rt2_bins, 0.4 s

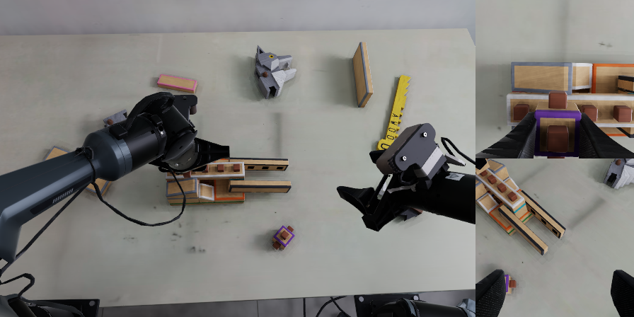R 213 -212 225, 50 49 -71, 70 -72 -1, 79. L 286 77 126, 25 -1 -97, 1 -100 2, 31. Camera 4 0 717, 44 -3 -90, -2 -100 2

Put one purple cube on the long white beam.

0 128 128 128 128 128 128 47 127 128 127 128 128 128 255
